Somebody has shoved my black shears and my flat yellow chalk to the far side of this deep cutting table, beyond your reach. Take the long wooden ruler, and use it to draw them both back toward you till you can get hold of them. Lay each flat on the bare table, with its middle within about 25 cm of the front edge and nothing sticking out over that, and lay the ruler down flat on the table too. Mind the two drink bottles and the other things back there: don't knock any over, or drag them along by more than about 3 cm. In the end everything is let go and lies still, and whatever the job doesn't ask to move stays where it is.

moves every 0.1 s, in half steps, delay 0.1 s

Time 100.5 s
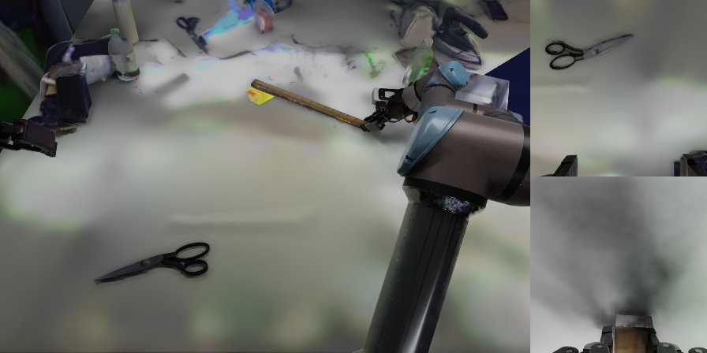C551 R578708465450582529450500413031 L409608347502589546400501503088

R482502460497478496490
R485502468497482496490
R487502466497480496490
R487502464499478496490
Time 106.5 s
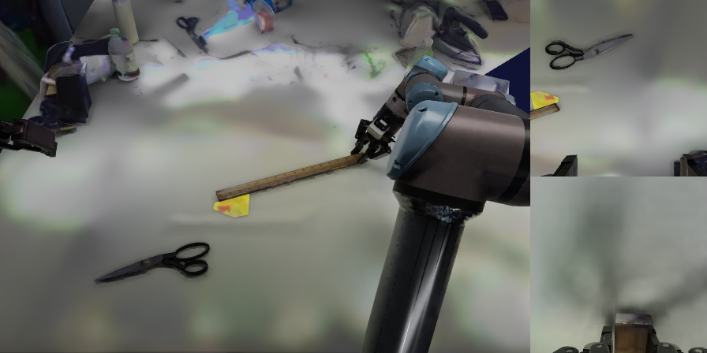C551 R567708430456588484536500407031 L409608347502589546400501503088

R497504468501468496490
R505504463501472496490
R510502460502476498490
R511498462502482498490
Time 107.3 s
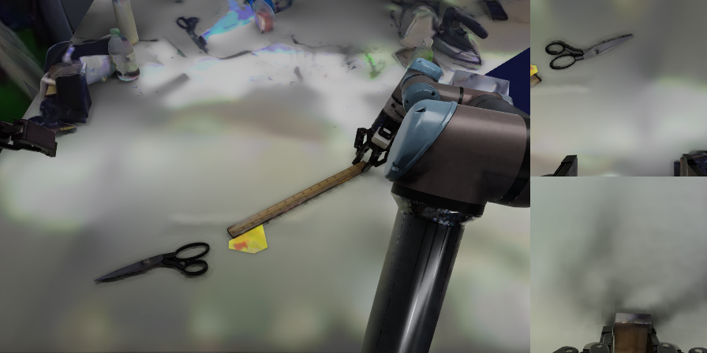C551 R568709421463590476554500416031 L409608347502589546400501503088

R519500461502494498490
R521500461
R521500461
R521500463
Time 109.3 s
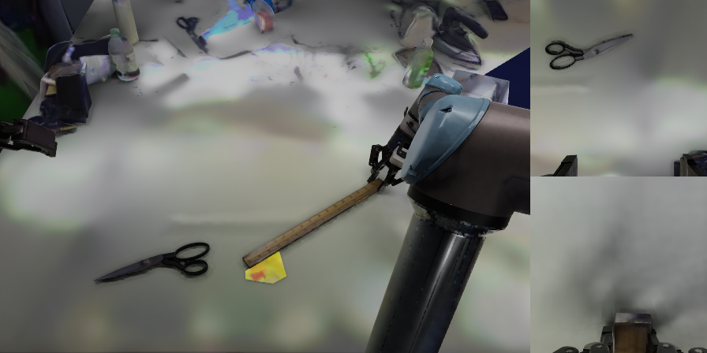C551 R577709405465591476557500418031 L409608347502589546400501503088

R505500493
R505500493
R505500493
R505500493
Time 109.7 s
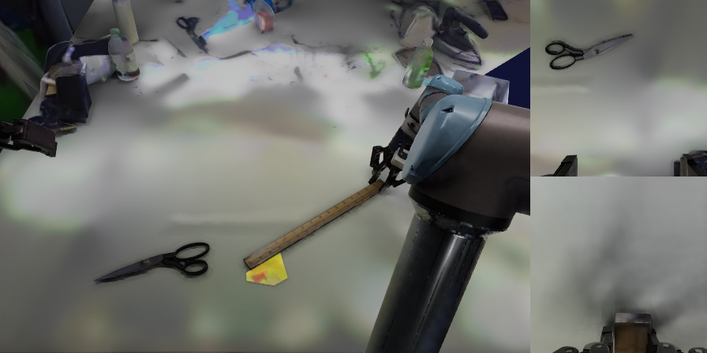C551 R577709404465591476557500418031 L409608347502589546400501503088

R503500495
R503500495
R503500495
R503500493
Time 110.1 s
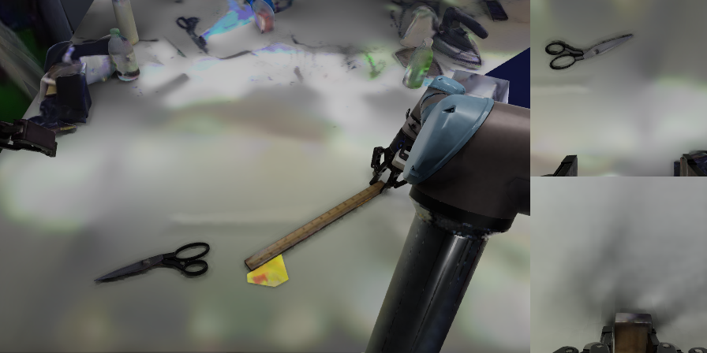C551 R578709404465591476557500418031 L409608347502589546400501503088

R503500495
R503500495
hold
hold
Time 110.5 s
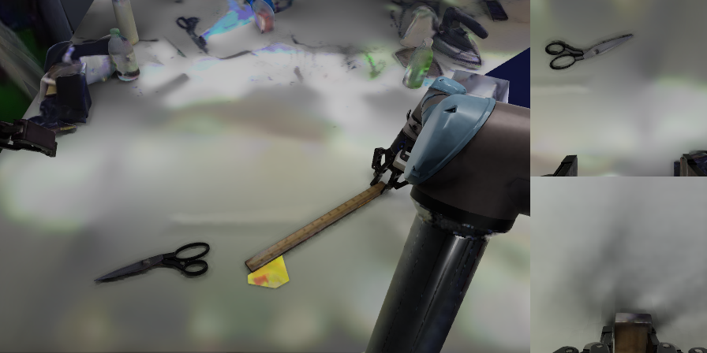C551 R578709403465591476557500418031 L409608347502589546400501503088

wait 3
R497500507500506500490
R494502511500512500490
R494502511500512500532
R493502509500510500532
R495502505500506500532
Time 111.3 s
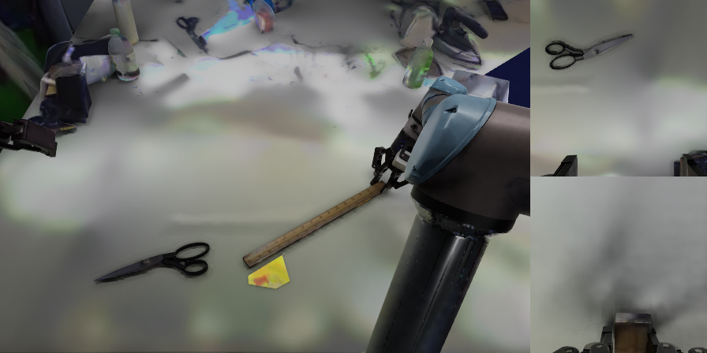C551 R578709404465591478554500416031 L409608347502589546400501503088

R496502503500502500532
R496502501498502500529
R498502500498500500513
hold
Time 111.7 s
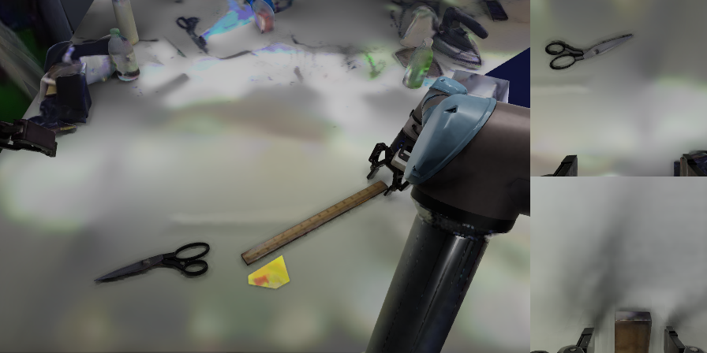C551 R578709404464591478553500415063 L409608347502589546400501503088

hold
hold
hold
hold
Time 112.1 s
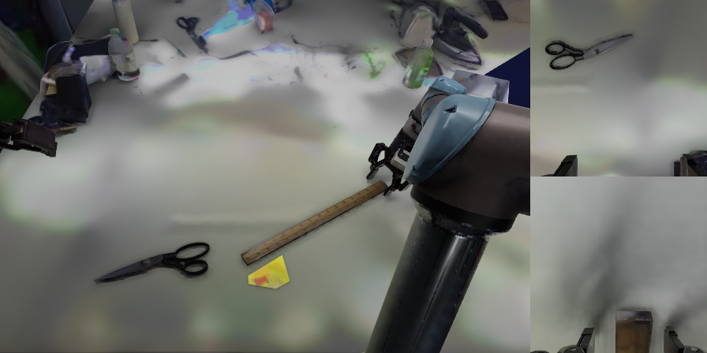C551 R577709404464591478553500415063 L409608347502589546400501503088

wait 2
R500488500
R500476500
R500464500
R500452502
R500448502
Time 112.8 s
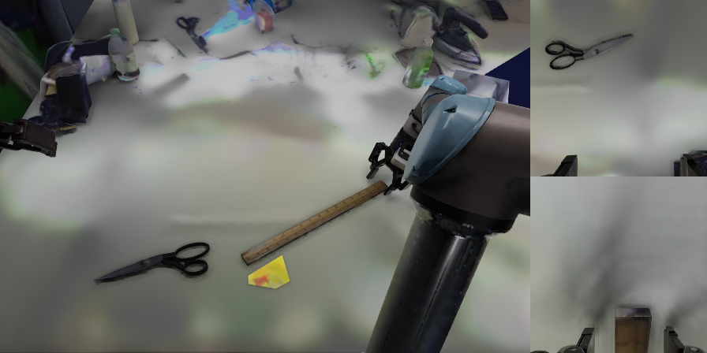C551 R577708404464591477553499415063 L409608347502589546400501503088

R500446502
R500446500
R500446500
R500446500
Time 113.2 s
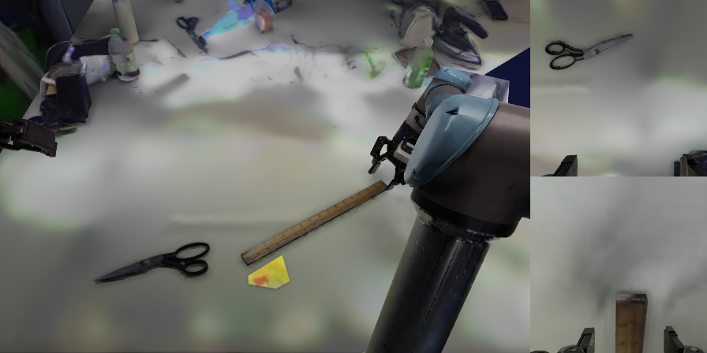C551 R577702404464591477553499415063 L409608347502589546400501503088

R500446502
R500446502
R500446502
R500450500
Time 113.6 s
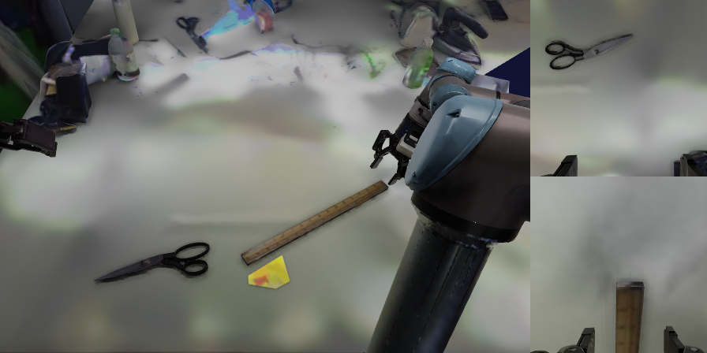C551 R577696404464591477553499415063 L409608347502589546400501503088

R500450500
R500450500
R500450500
R500448502
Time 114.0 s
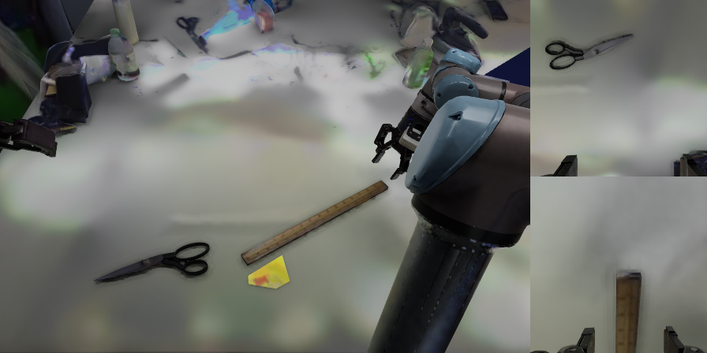C551 R577690404464591477553499415063 L409608347502589546400501503088

R500446502
R500446502
R500446500
R500452500
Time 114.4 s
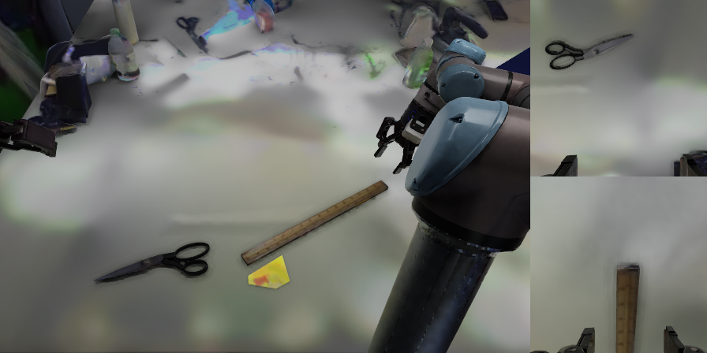C551 R577685404464591477553499415063 L409608347502589546400501503088

R500464500
R500474500
R500484500
R500490500
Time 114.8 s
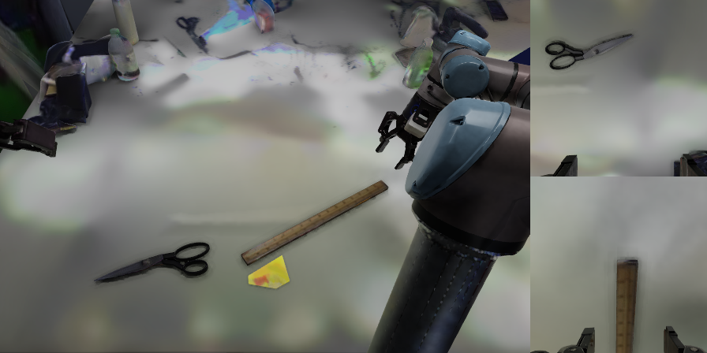C551 R577680404464591477553499415063 L409608347502589546400501503088

R500492500
R500494502
R500494502
hold
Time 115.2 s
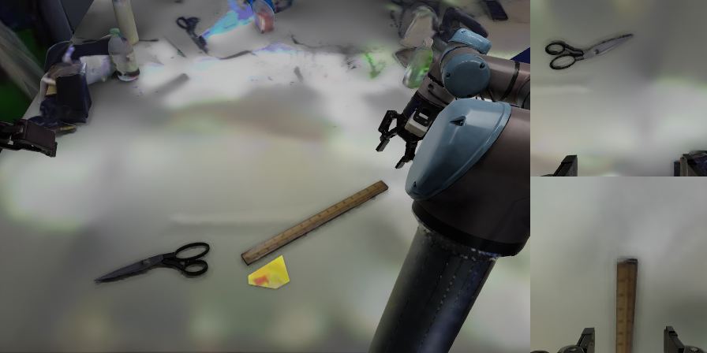C551 R577680404464591477553499415063 L409608347502589546400501503088

hold
hold
hold
hold
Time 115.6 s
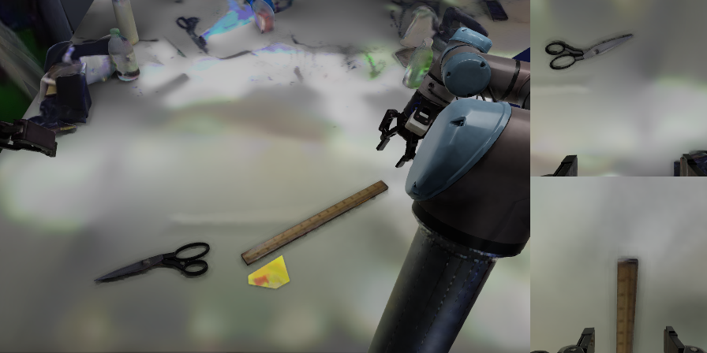C551 R578679404464591478553500415063 L409608347502589546400501503088

hold
hold
hold
hold
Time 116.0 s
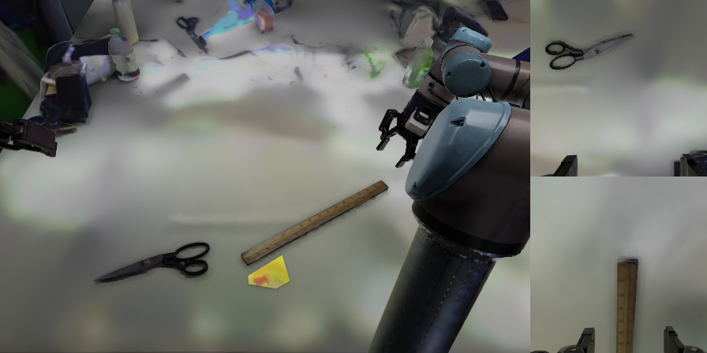C551 R578679404464591478553500415063 L409608347502589546400501503088

hold
hold
hold
hold
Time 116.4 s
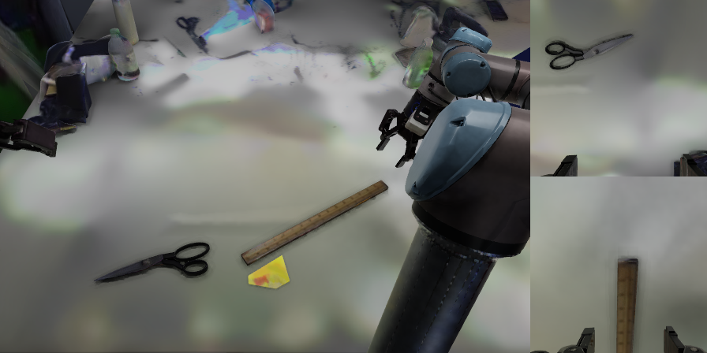C551 R578679404464591478553500415063 L409608347502589546400501503088

hold
hold
hold
hold
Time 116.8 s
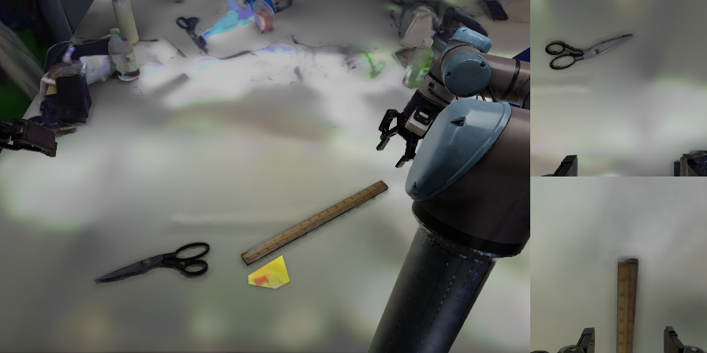C551 R578679404464591478553500415063 L409608347502589546400501503088

done
